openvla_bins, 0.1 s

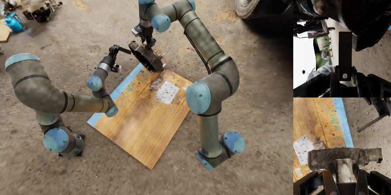R -2 -324 1009, -2 40 92, -63 -71 30, 49. L -188 -308 1031, 29 -78 55, -18 52 84, 31. Camera 1117, 1 -41 -91

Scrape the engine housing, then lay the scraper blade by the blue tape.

128 128 128 128 128 128 34 128 128 129 128 128 128 1
